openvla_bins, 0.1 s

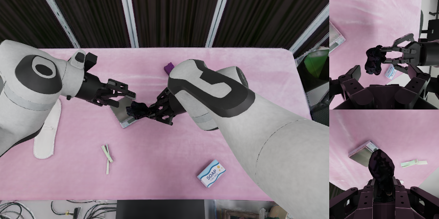R -38 7 732, -71 26 66, -1 93 -37, 24. L -126 -28 659, 71 28 65, 71 -26 -66, 85. Camera 861, 0 -38 -93

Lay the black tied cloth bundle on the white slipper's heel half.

128 128 128 128 128 128 1 128 128 128 128 128 128 255
